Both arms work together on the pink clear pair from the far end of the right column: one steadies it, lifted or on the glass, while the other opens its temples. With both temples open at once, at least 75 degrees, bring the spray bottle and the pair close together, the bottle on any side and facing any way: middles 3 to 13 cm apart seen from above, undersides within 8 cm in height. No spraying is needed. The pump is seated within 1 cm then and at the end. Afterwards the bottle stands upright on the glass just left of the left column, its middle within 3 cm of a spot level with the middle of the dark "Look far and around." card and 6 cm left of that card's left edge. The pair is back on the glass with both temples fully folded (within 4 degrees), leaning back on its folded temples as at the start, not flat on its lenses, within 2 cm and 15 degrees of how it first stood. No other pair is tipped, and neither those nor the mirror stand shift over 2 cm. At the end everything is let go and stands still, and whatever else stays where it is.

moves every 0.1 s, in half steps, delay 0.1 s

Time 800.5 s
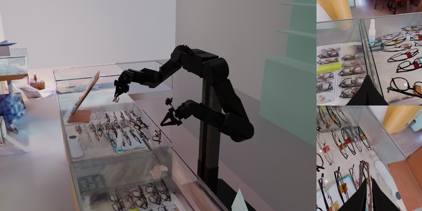C520 R427661745457562434410463524008e487649840 L502661633415551483481500598000e615670641

R454530506524524504492 L494500499
R453534497523524501492 L493500501
R451538498523524501492 L494500499
R448538499525526502492 L494500499
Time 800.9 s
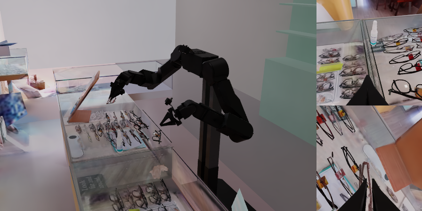C520 R417667747444570456417454532008e483651834 L502661633415550483481500598000e614670641

R447538501525526502492 L494498499
R450540496523526501492 L496496500
R445546496518518499492 L497498501
R449548491508508497492
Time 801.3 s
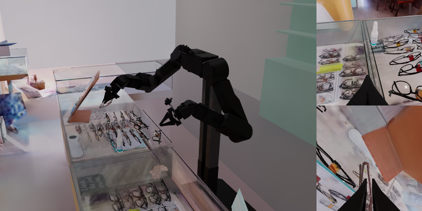C520 R408673748436573478425446537008e478653826 L502661633415550483480500598000e613671641

R459536504505508498492
R474536504503504497492
R480534496
R483536495
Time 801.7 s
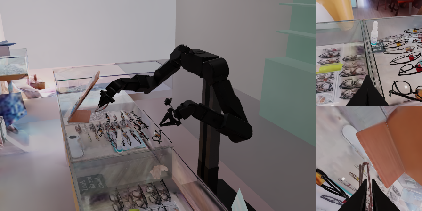C520 R400681749435574482426445538008e476654822 L502661633415550483480500598000e613671641

R488524497
R494520499
R497518497 Le495506507
R502522496 Le494506508
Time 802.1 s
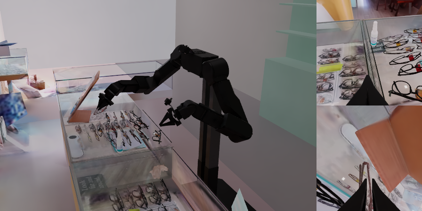C520 R398684749435574482426445538008e476655821 L502661633415550484481500598000e613671641

R504524495 L502496496
R503522499 L502494494
R504526500 L502494494
R505526498 L502494496
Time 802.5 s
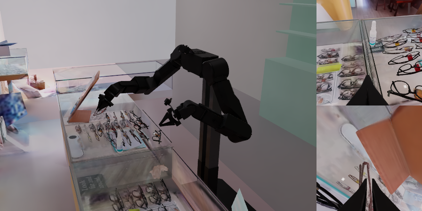C520 R398686748435574482426444538008e476655820 L501661634415550484481499598000e613672642

R505526498 L501496498
R505522498
R504516500
R505512498
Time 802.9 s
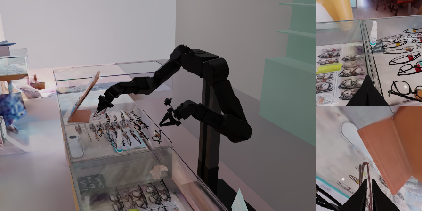C520 R398688748435574482426445538008e476656820 L502661633415550483481500598000e613672642

R505512498
R503512497
R503510499
R502504501
hold
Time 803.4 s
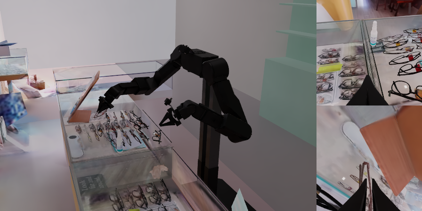C520 R399689748436575482426445538008e476656820 L502661633415550483480500598000e613672642

hold
hold
R500498500500500500517
R500500500501500498517
R508480501500500500514
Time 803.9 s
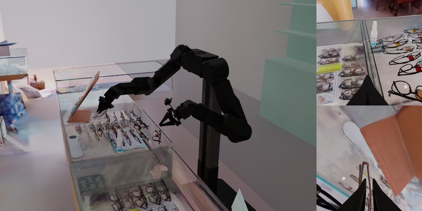C520 R399689748436575482426445538022e477656820 L502661633415550483480500598000e613672642

R516458503
R531438504
R539426510
R549430523483506504500
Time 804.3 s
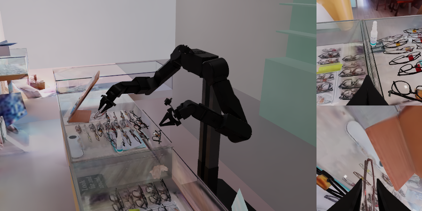C520 R405684749438577484424447537024e479657822 L502661633415550483480500598000e613672642

R558438523468510504500
R543460516479504504500
R539462517481504505500
R537454516474508504500
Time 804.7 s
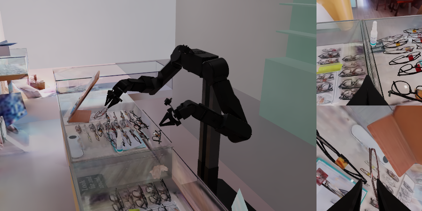C520 R413679752438574476426454549024e486659829 L502661633415550483481500598000e613672642

R543462523479506504500
R525470513488502503500
R518466510488502503500
R517466512487504505500
